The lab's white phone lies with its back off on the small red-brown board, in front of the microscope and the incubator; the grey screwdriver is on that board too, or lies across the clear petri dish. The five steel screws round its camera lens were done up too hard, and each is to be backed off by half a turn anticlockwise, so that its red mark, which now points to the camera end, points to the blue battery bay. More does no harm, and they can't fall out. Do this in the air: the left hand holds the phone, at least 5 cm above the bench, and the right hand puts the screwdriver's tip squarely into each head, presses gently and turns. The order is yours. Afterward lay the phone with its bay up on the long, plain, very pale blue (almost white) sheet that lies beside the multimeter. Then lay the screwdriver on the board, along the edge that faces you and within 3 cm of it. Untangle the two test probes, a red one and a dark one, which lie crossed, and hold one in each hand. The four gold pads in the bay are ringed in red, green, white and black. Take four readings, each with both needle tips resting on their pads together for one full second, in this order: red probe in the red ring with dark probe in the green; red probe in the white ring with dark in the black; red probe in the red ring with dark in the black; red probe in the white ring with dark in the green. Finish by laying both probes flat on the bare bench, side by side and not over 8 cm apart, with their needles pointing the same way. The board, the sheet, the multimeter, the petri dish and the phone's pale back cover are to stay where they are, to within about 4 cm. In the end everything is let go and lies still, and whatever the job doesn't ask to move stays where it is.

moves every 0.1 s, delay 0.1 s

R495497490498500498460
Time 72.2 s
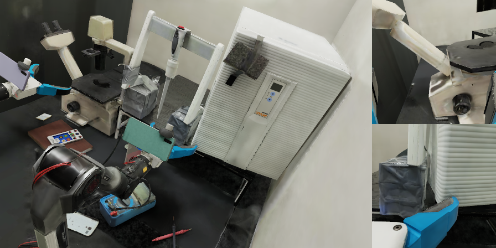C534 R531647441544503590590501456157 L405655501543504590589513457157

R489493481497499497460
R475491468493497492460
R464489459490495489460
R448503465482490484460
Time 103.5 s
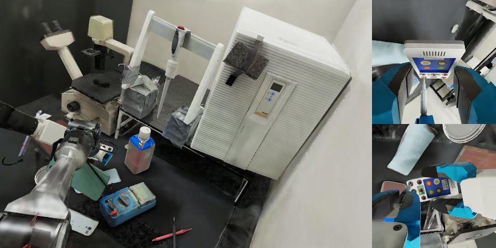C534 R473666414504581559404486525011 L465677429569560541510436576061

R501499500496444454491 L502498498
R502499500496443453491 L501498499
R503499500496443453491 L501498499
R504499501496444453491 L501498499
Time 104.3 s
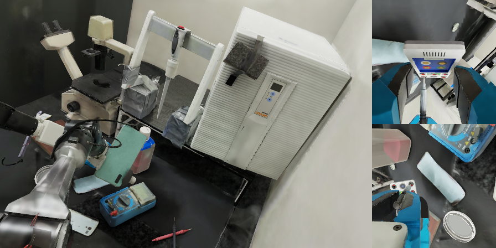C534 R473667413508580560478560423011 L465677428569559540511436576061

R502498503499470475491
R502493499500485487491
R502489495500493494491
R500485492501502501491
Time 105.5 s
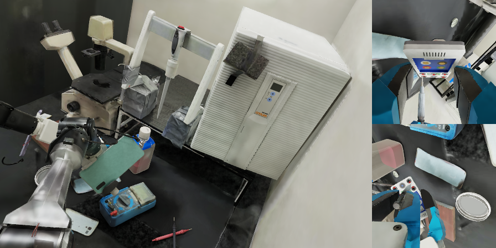C534 R472663411508580560430547446011 L467675428571558540510435576061

R495490504507557548491 L497506503
R496491504507557548491 L497506502
R496490504507556548491 L497505502
R496490505507556549491 L498505501
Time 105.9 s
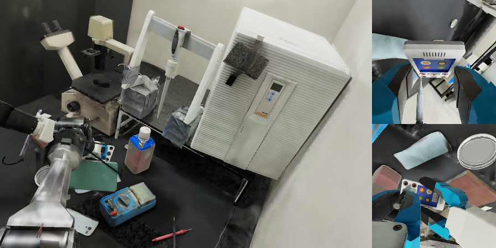C534 R471663411507580559400503507011 L466675428571558540510436576061

R496488507508556549491 L498504500
R496487508509556549491 L499503500
R496487508509555549491 L499502500
R497488507508555548491
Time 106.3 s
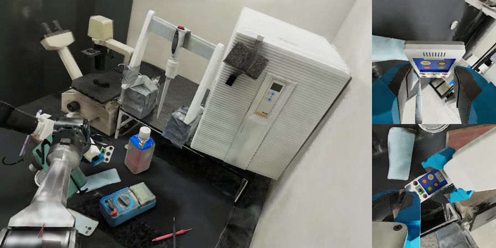C534 R470663411505580560435457563011 L466676428571558540510436576061

R497488506508555548491
R497489506507554547491
R499489507508552545491
R500491508506536530491
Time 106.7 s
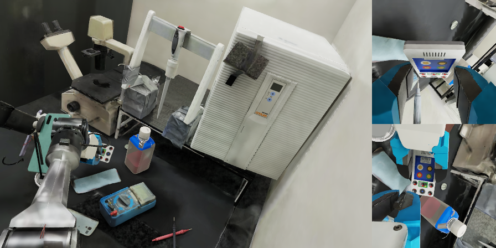C534 R470663410503579561512439578011 L466676428570558540510436576061

R501493509504520517491
R501494508503507506491
R500493507503502501491
R500492507503501501491
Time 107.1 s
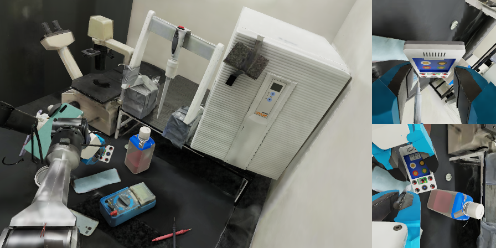C534 R470664411503578562542442570011 L466676428570558540510436576061

R500492507503501501491
R501492507503500500491
R499492507503500500491
R500493506
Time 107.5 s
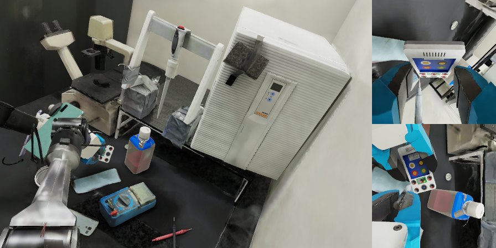C534 R470663411503578562543442570011 L466676428570558540510436576061

R500494505
R501495504
R501496503
R500497502
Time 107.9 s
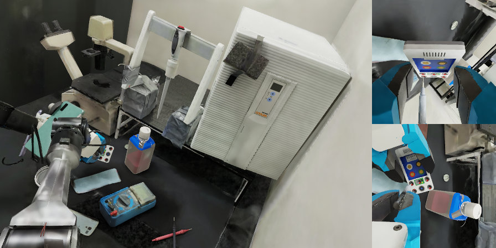C534 R469662412503577564542441569011 L466676428570558540510436576061

R500498501
hold
hold
hold
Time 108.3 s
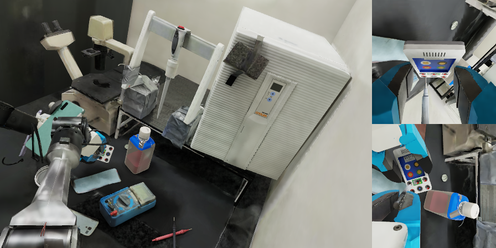C534 R470662412503577564542441569011 L466676428570558540510436576061

hold
R500503500
R500506500498500500491
R500508500
R499510499497500500491
R499509499
R499509499497500500491
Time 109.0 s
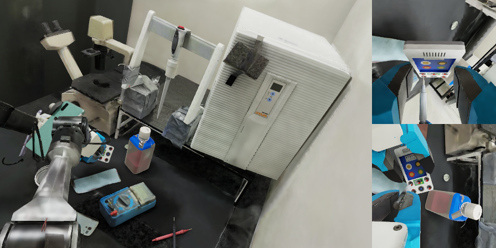C534 R470664413504578563542442570011 L466676428570559540510436576061

R499507499
R499505499
R499503498
R500503498
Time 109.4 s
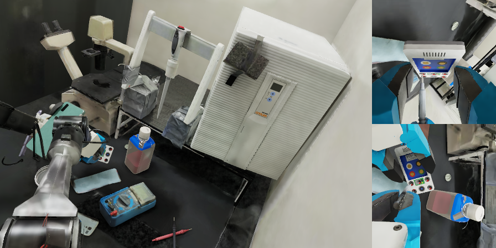C534 R470665413504579562542443571011 L466676428570559540510436576061

R500503498
R500503498
R500502498
R500502498
R500502498
R500502498
R500502498
R500502498
R500502499
R500502499
R500502499
R500501499
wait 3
R500502502
R500503506
R500503507
R501502507 L501498499
R501501505500495496491 L501498499
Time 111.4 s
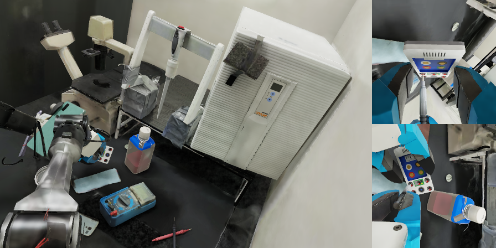C534 R469666414503579561543444571011 L466677429570559540511436576061

R501500503500490492491 L501497499
R501499503500478482491 L502497498
R501499502499467473491 L502497498
R501500502498455464491 L502497497
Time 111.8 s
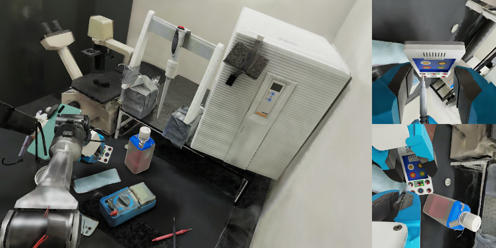C534 R469666415503580560526441577011 L465677429569560541511436576061

R500500502497448458491 L502498498
R500500502497444455491 L502498498
R500500501497442454491 L502498498
R500500501497442454491 L502498498
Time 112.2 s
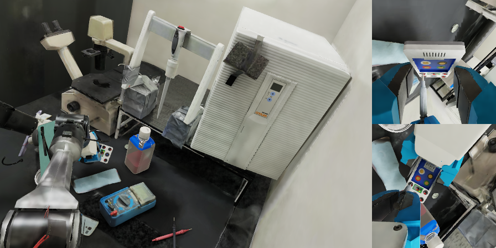C534 R468666415503581559456448573011 L465677429569559541510436576061

R500501501497442454491 L502498498
R500501500497442454491 L502498498
R501501500497442454491 L502498498
R501501500497442454491 L502498498
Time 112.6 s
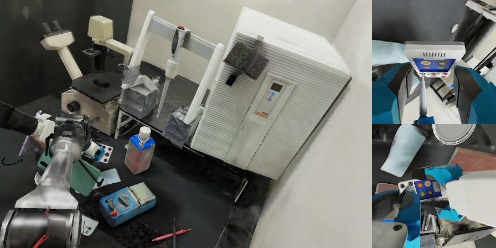C534 R468666415505581558404487526011 L465677429569559541510436576061

R501501500497442454491 L502498498
R502501500497442453491 L501498498
R502501499497442453491 L501498498
R502501500497442454491 L501499499
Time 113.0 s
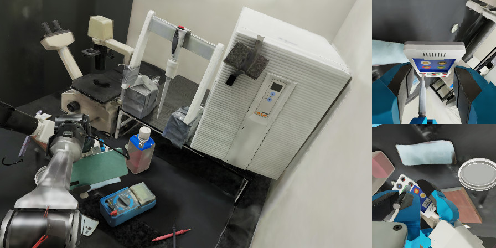C534 R467666414507581558414534462011 L465677429569559541510436576061

R503501500497442454491 L501499499
R503501500497444455491
R503500500497446456491 L501499499
R503500501498458466491
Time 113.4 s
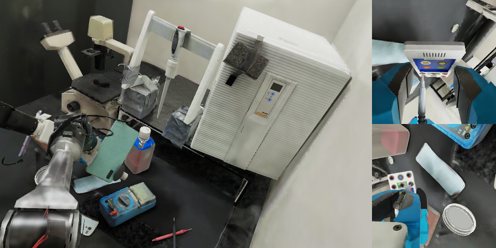C534 R468667414508580559477559423011 L465677429569559541510436576061

R503500501499468474491
R502495498500482485491
R502491494500492493491
R501486492501502501491
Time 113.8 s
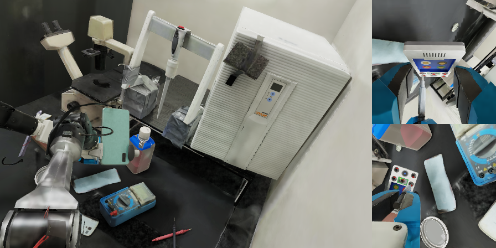C534 R468666413509580560521557421011 L466677428570559540511436576061

R500482490502508506491
R499483496504526521491 L497502504
R498485501506541535491 L494505507500498502490
R498486506508552544491 L494506507500498503490
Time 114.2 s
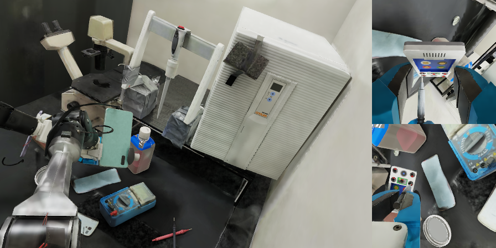C534 R469664411510581559502559419011 L467675427572558539511436576060

R498485508509555547491 L494506507501498503490
R499484510508556548491 L495505506500498502490
R500484510508556547491 L496506504
R501484510508556547491 L497505503
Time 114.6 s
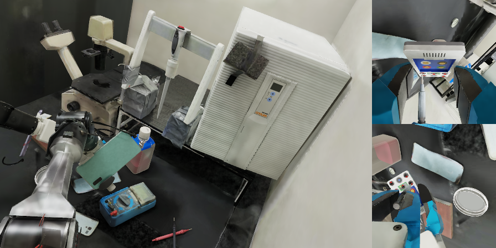C534 R469663412506581558430545444011 L467675428571558540510436576060

R501483511508556547491 L497505501
R502483511508556548491 L498504501
R502482512508556548491 L499504500
R501481513509555548491 L499503499
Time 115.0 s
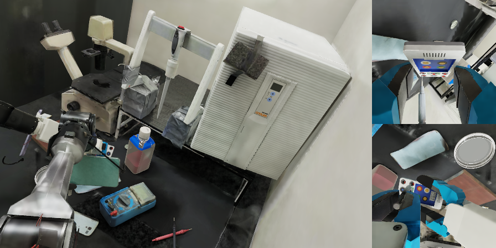C534 R469663412503582557400501504011 L466675428571558540510436576060

R501479514509556547491 L499503499
R502480514509556547491 L499503499
R502480513508556548491 L499503499
R501481513508555548491 L499503499
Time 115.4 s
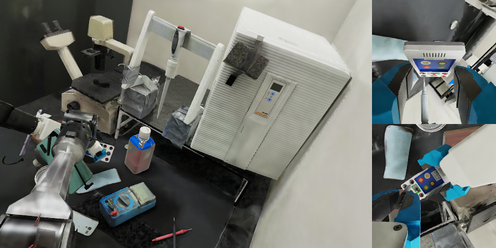C534 R470662413501581559434456561011 L466675429571558540510436576060

R501481512508555547491 L500502499
R502483512508554546491
R502485511507553545491
R502488511506536530491
